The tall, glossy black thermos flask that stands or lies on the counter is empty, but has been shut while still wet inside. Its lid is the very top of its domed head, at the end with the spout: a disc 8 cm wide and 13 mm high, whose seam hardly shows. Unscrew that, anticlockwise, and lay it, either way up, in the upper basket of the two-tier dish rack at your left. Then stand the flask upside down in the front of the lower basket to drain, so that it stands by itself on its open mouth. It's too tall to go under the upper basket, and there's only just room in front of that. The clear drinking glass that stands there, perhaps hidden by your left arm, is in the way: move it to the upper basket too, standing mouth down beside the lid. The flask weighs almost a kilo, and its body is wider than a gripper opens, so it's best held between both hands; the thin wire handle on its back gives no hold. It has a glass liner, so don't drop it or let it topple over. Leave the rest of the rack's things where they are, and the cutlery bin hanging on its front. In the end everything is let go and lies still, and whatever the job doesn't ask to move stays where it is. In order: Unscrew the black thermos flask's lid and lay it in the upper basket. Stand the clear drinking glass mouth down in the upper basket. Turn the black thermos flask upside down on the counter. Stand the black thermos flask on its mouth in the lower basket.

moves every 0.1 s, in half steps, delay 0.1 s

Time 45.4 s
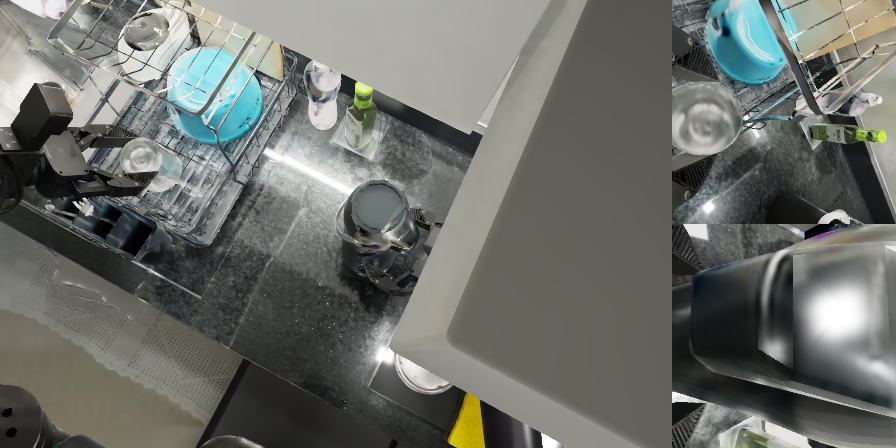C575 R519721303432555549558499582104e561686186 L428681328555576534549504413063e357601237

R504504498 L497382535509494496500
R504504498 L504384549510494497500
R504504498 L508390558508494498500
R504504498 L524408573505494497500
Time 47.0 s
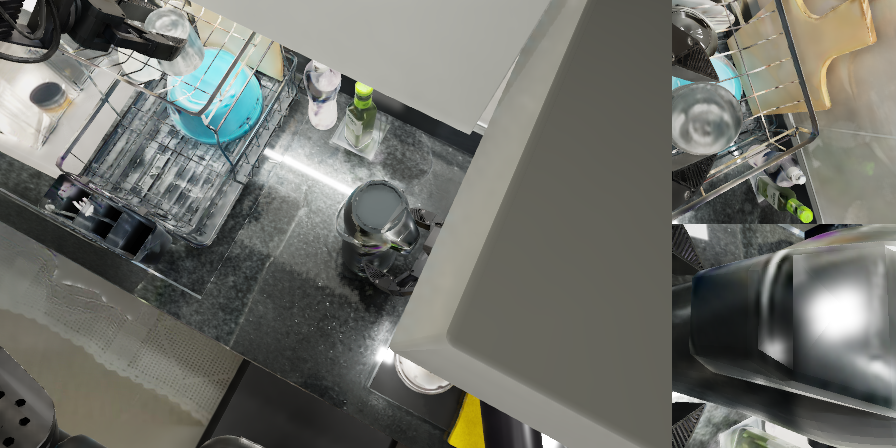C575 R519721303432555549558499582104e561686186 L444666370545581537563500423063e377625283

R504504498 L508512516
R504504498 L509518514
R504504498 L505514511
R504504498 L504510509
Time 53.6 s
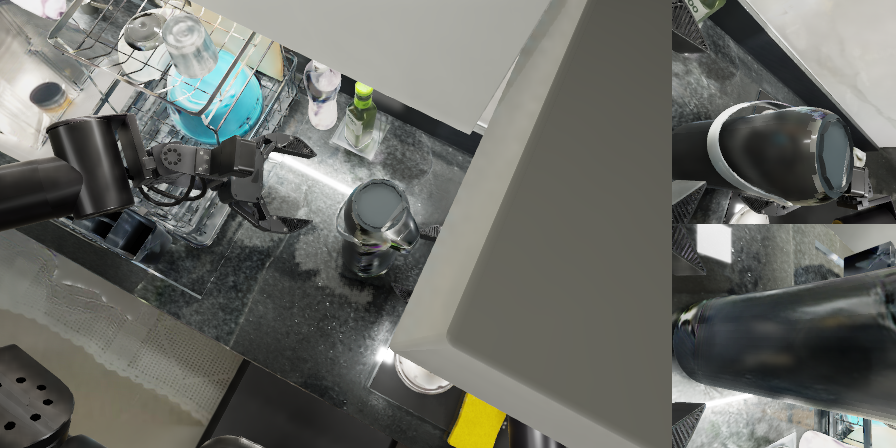C575 R531737296427557536545501589104e566682189 L500700315585552499491512401104e375635278

R502508508503494501500 L527568464486510489500
R502508508 L524562468488510488500
R502506508502496499500 L517558472490508489500
R499502507 L513552476491506491500e521552492
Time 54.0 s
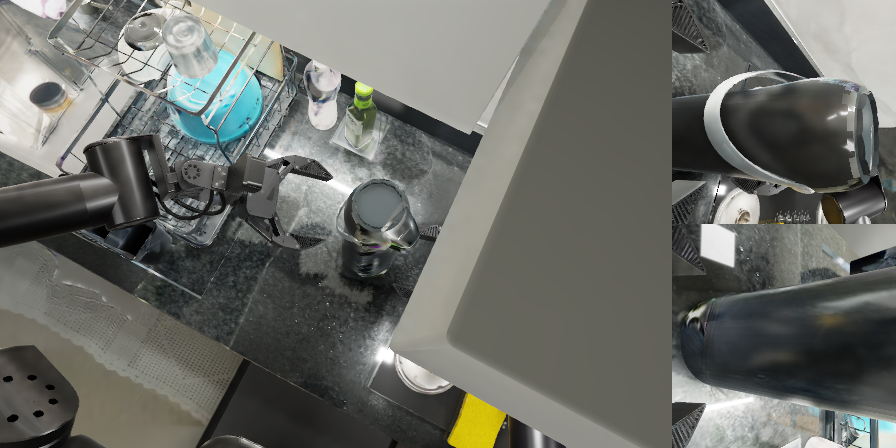C575 R532740296426557534542501591104e565682191 L506711309589543489485506401104e380645279

R500498509 L508544480492504493500e518546491
R499498507503498501500 L505528488494502496500
R501498506 L504524489496502497500
R501496506503498501500 L505520493498502496500
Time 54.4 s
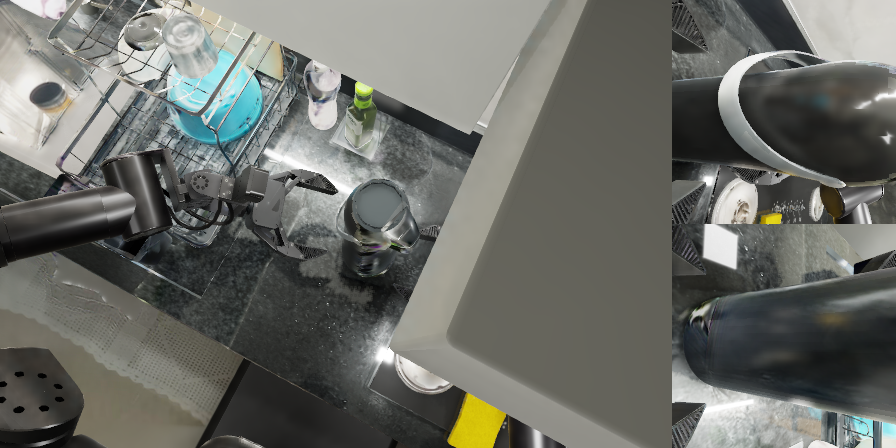C575 R532741296425557533541501591104e565682193 L507716307591539486483503401104e383652278

R499496507 L502522490496504497500
R497496508502498499500 L502520490496504497500
R499496507 L501520493496502497500
R499496507503496501500 L502520490
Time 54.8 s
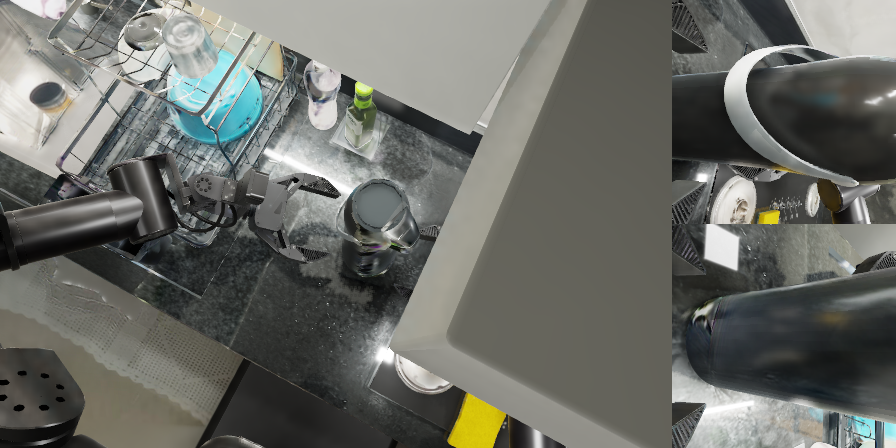C575 R532742296425558532540501592104e565681194 L508719305592536483481501402104e385655278

R499496507e508492512 L502520490496502497500
R499494507e510492506 L501512493
R503494505 L498510496
R503494505 L499504498
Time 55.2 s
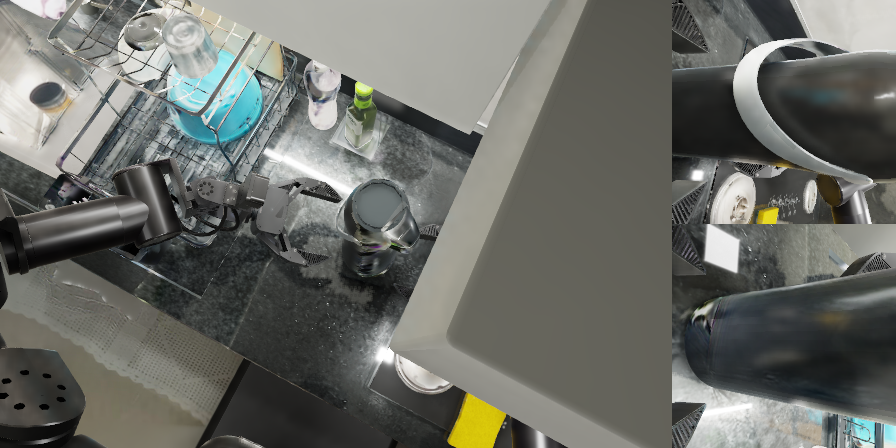C575 R532742296424557531538501592104e566680196 L508721304592534482481501402104e386657278

R501492506 L499504498
R501492506 L499504498
R500494504 L497504499
R502496504
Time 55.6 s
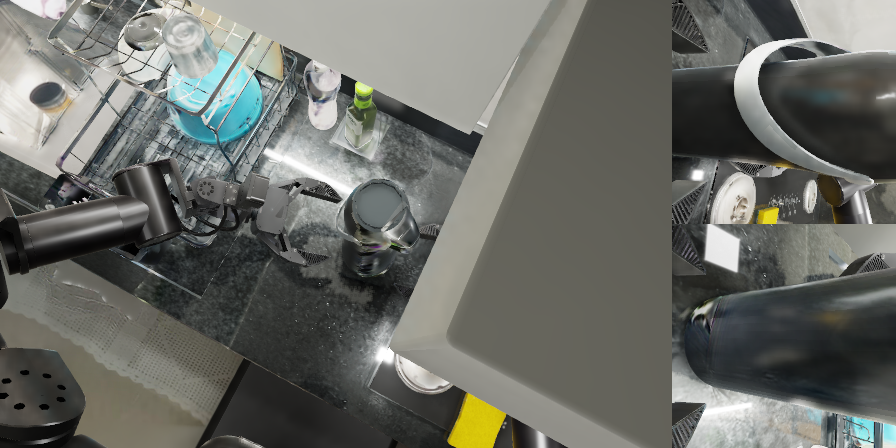C575 R532742297424557532539500592104e566680196 L508722304592534482481500402104e386657278

hold
hold
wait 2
R486480509 L522508496
R477462516 L539516494
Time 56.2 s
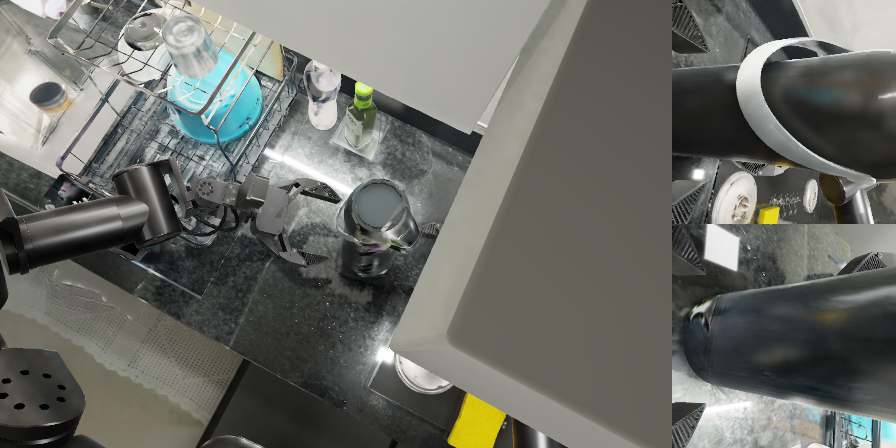C575 R531740297424557532539500592104e566680196 L509723304592535482481500402104e387658278

R478466513 L535510494
R478496511 L528508498
R476514510 L524510499
R470516508 L525508497
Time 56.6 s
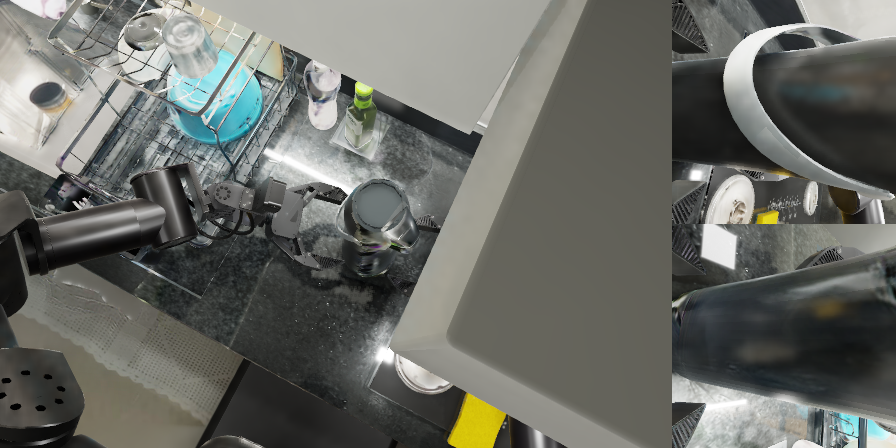C575 R528737300424557532539500592104e566680196 L515725303592534482480500402104e391661278

R478510506 L516504501
R485510505 L513504500
R485510505 L512504501
R485508505 L513504498
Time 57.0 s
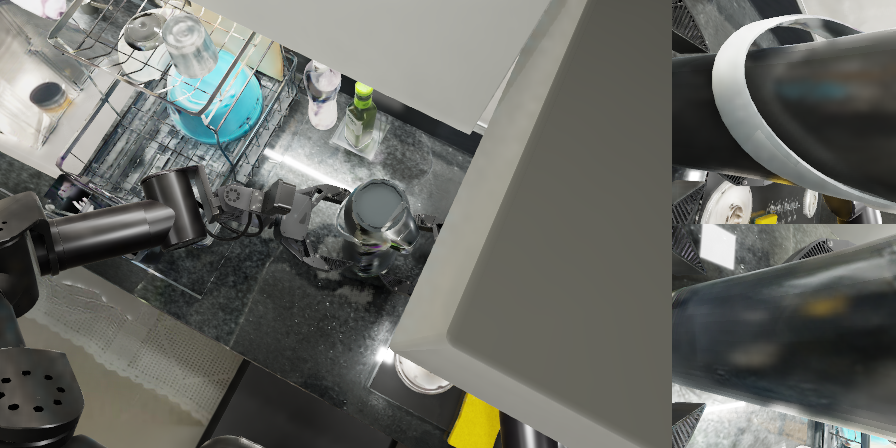C575 R524740301424557532539500592104e564681198 L518726303592534482481500402104e393663278

R485508505 L512506497
R485508505e504494509 L513506496
R484508503e506494508 L513506494
R492508502 L510506493
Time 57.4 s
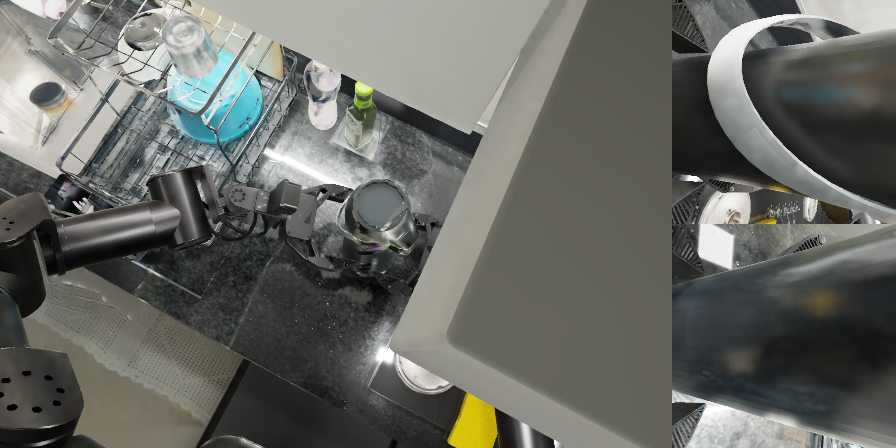C575 R522741302424557532539500592104e563681199 L520726303592534482481500402104e395664279

R494506501499500498460 L505504493499502503460
R494506501499500498460 L503502492498502501460
R494506501499500498460 L503502492500500500460
R494506501 L503502492
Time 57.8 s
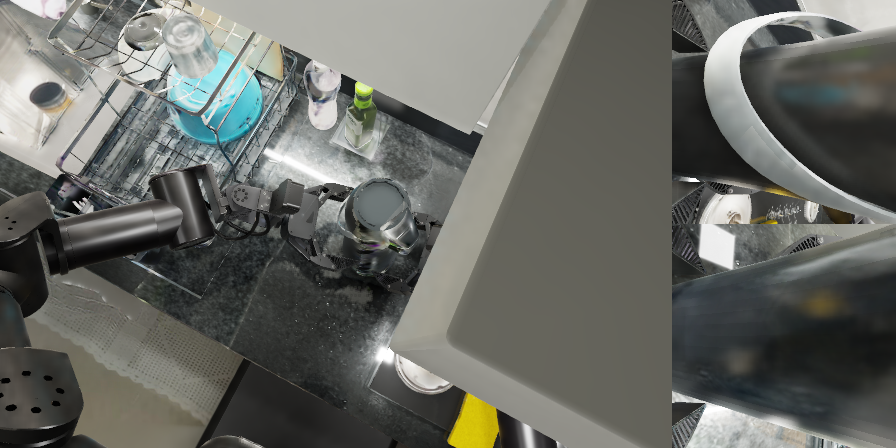C575 R522741302424557532539500592104e564680200 L521727303592535483481501402105e395664279

R494506501 L503502492
R494506501 L503502492
R494506501 L505502491
R494506501 L505502491
R493506499 L503502492
R493506499 L503502492
R494506501 L505502491
R494506501 L505502491
R494506501 L503502492
R494506501 L503502492
R494506501 L505502491
R494506501 L503502492
R494506501 L503502492
R494506501 L505502491
R493494499 L503492492
R494484496 L500482491
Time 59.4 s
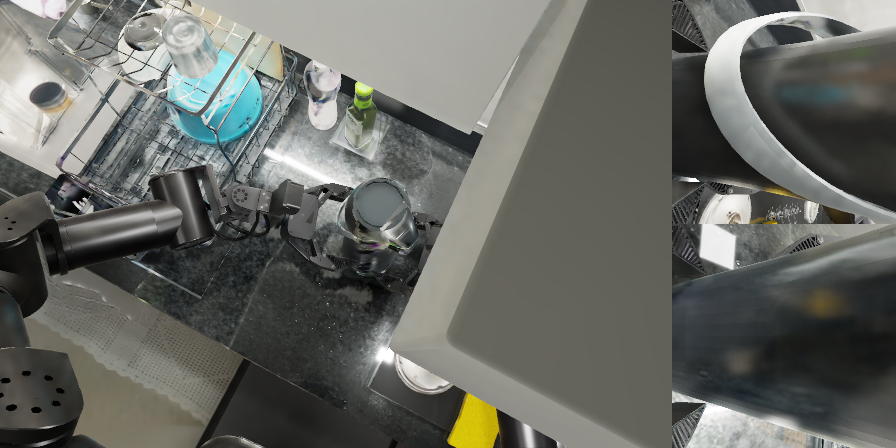C575 R522741302425558532539500592103e564680199 L521727303592535483482500402105e394664279

R492470502508502498490 L496470495507504496490
R495460509517502494490 L494458501514506491490
R494450514526504490490 L492450502522508487490
R493446517531506487490 L489448501530508483490
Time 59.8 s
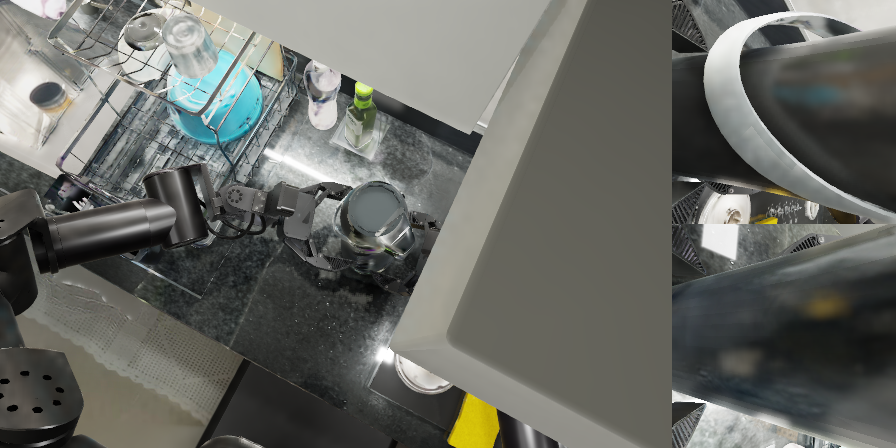C575 R521735303428558539541489591103e566681193 L519721303593533483479511403105e392662279

R491448513532506484490 L485450496531508482490
R489448510532506484490 L484452494531508482490
R488450508534506483490 L483454493531508481490
R488452508533504482490 L482456491532508480490
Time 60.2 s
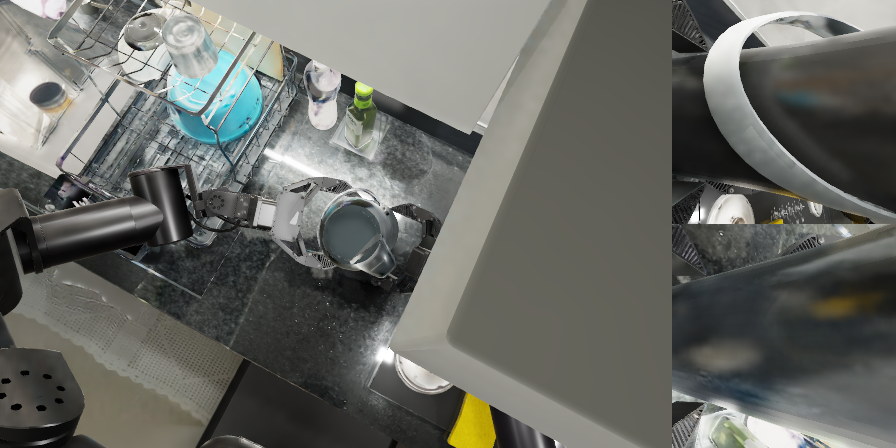C575 R520726306437555554543466584103e567682186 L516713303595526485477533408105e389660278

R489452505533504482490 L484460490532506480490
R490454503533504482490 L485460487531506481490
R491456500531504481490 L484464486530506479490
R491454500532502480490 L485464487532506478490
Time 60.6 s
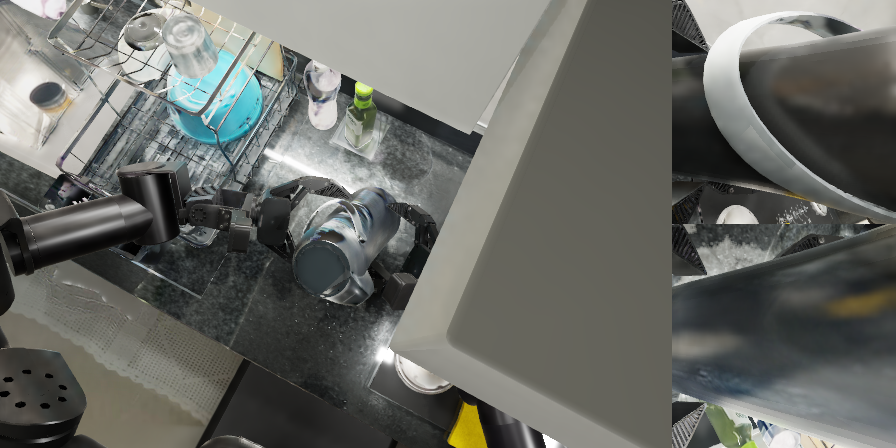C575 R518716307448548571538439570103e568683177 L512704301598514486481559422105e387659277

R493456499532502480490 L489466486530504479490
R494458496531502481490 L489468486530504479490
R493456495531502481490 L489468483530504479490
R495456494532502480490 L491468482532504478490
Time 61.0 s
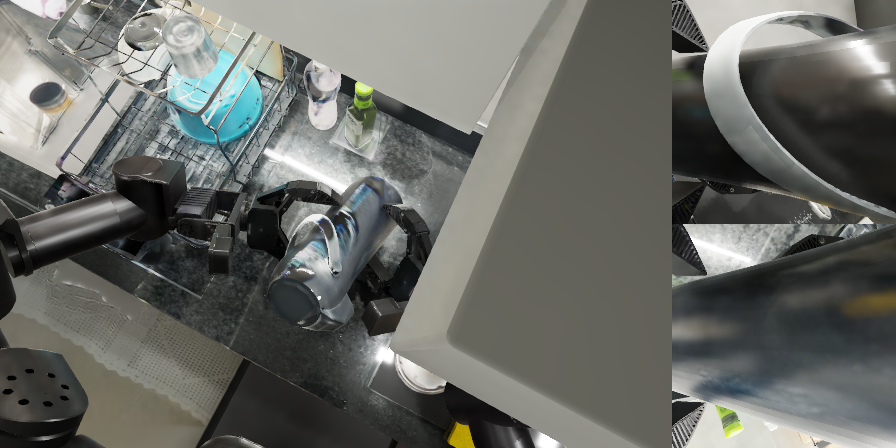C575 R517707307456537581528420552103e569682172 L510699299599503486489578438105e387660276

R494458492532500480490 L491470482532504478490e499516485
R494458492531500481490 L491472482530502479490e499516485
R493460490531500481490 L490474480530502479490
R494458487531500481490 L492474479530502479490
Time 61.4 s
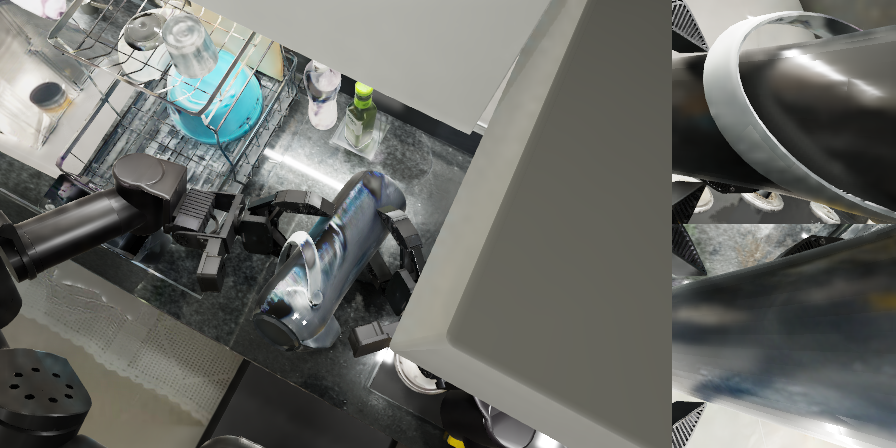C575 R516699306461524589515406531103e570681167 L508694296598492484501591459105e387662274

R493458486531500481490 L494474478530502479490
R495460485532500480490 L493476477532500478490
R494462483532498480490 L495478476532500478490
R493464481531498481490 L495480476530500479490
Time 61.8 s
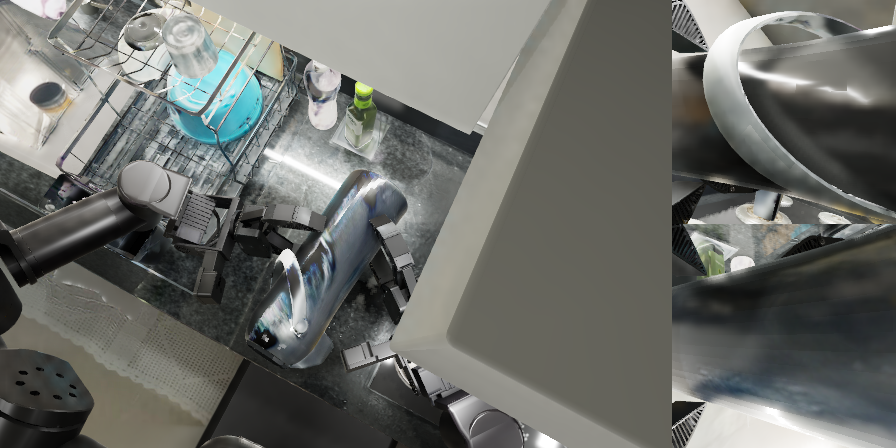C575 R515691303463508592500400508103e570680163 L506690292596481481516597482105e386664272

R493464481531500481490 L495480476530500479490
R492464479531498481490 L494482474530500479490
R493468477531498481490 L496484473530498479490
R492468475532498480490 L498486472530498479490
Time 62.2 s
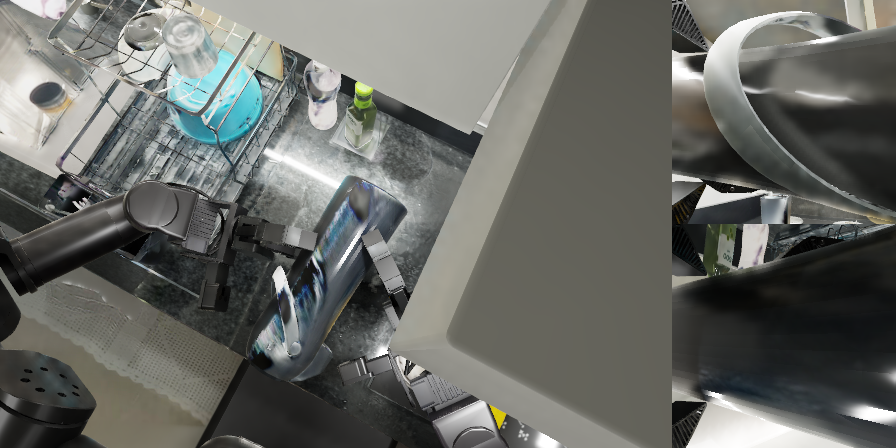C575 R514684298461492592485402485103e571679160 L505687287593471476531595504105e385665269

R491470473533498482490 L498488472530498479490
R491472473531496482490 L498488472531498481490
R490474471531496482490 L497490470531496481490
R491476469533496482490 L499492470530496479490
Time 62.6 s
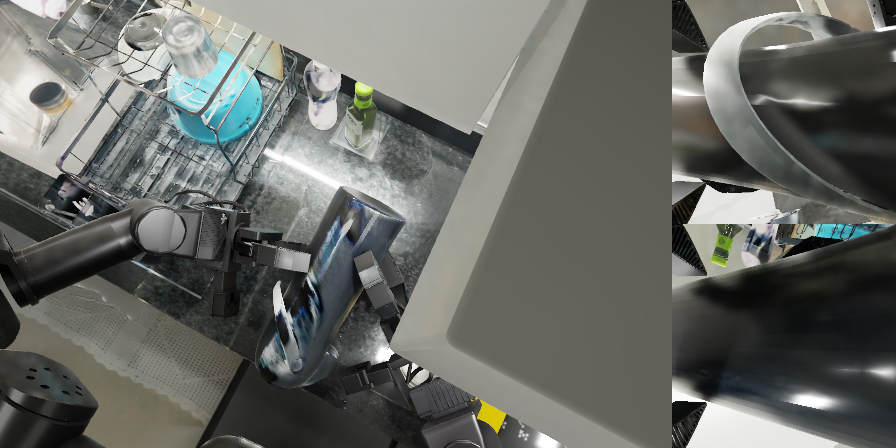C575 R512679292456477587472412462103e572678157 L504685282589465470543586527105e384667266

R491480469531496482490 L499496470530496479490
R490482467531496482490 L499496471531496481490
R492484466534496483490 L500498469531496481490
R493486463534496483490 L500500469531496481490
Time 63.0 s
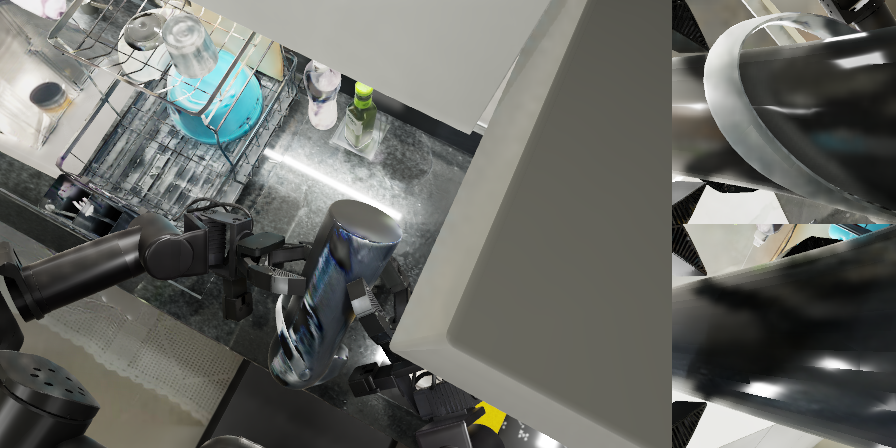C575 R510676285449463578463428442103e571678156 L504685277585461464553570548105e385670262

R491490464532496484490 L501502470531496481490
R491492464533496486490 L501504470531496481490
R492496461533494486490 L501508470531494482490
R492498461533494486490 L503510470531494482490
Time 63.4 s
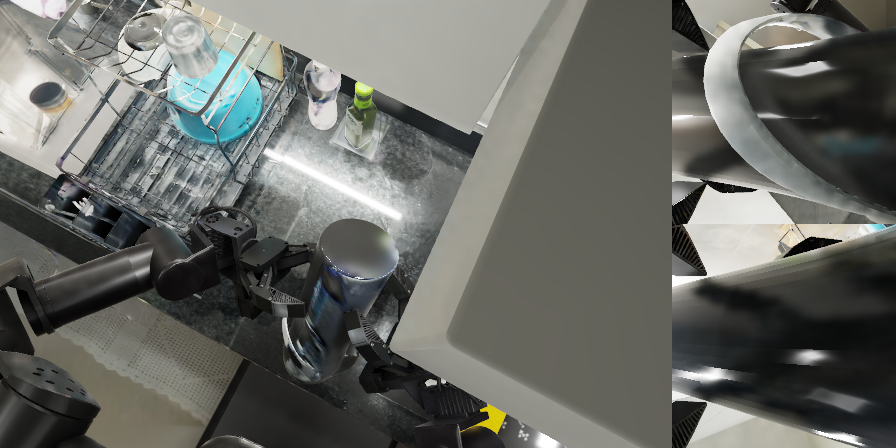C575 R509676276441453566457449425103e569679156 L504687271581460458558549565105e387675258

R492502461535494485490 L503512470531494482490
R494506461536494487490 L503514470531494482490
R494510461534492488490 L502518472531494482490
R494512461533492486490 L502520472531494482490
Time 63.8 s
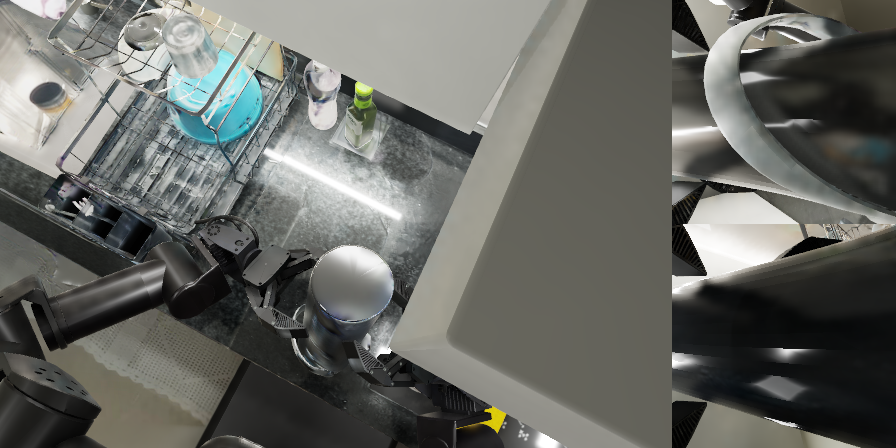C575 R508678267432446549458474413102e566682159 L505692265579462451559525577105e390679254

R495506480521496492490 L503510483517496489490
R497506484518498496490 L503508488514496491490
R496508478522496494490 L504512485517496489490e512506501
R496506487515498495490 L504508489512496492490e508502507
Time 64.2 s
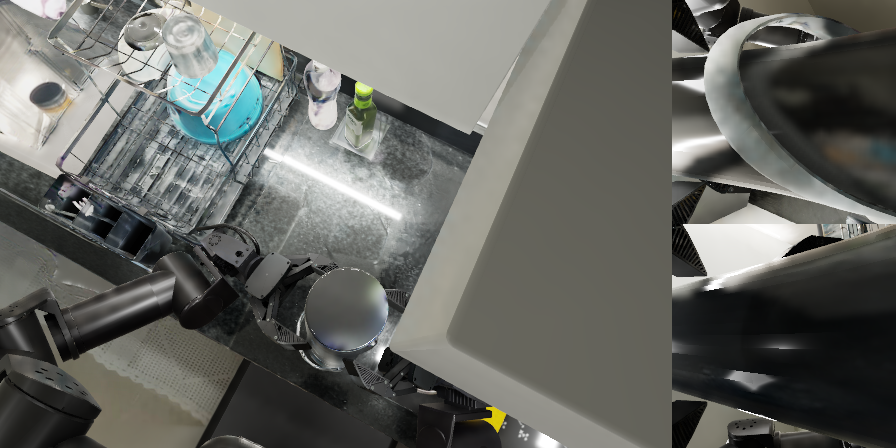C575 R507681262427444539460489409102e564684161 L505695261578464449558509581105e393681251

R496504491513498496490 L503506492511498495490
R497504490515498495490 L503506492513498494490
R497502495510500497490 L503502496506498495490
R496500497506500499490 L503502496503500496490
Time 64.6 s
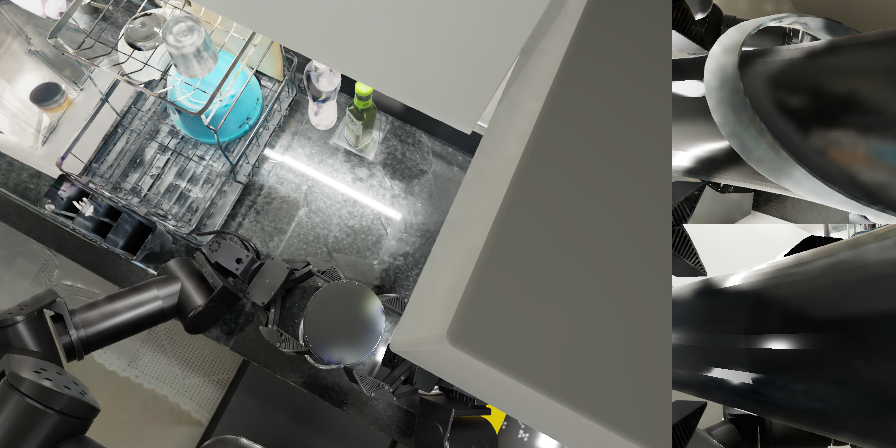C575 R507684260425443534461497408102e562685164 L505698260578465448557502582105e395682251

R498502496508500498490 L503504496505500496490
R499502498506500499490 L504504498e505500511
R500502500 L504504498e504498513
R498502501 L504504498
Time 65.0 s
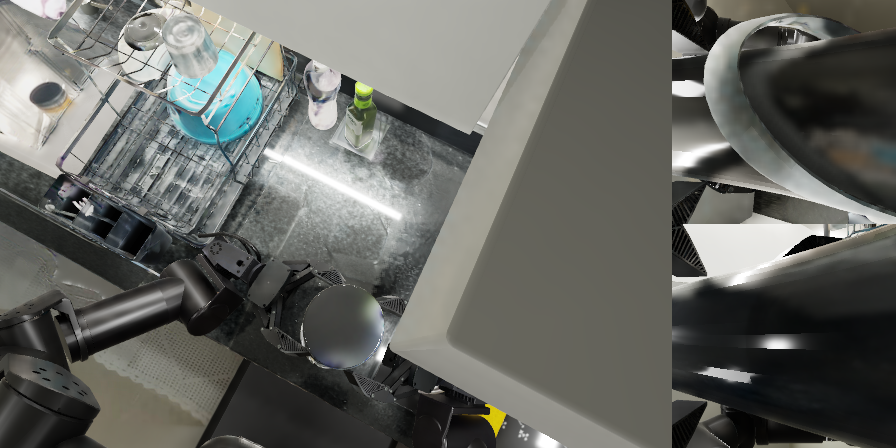C575 R507686259424443532461499408102e561686165 L505700259578465447556500583105e396683252

R498504501 L502504499
Re508498512
R498494501e509496509 L502496499
R496496502 L502496499
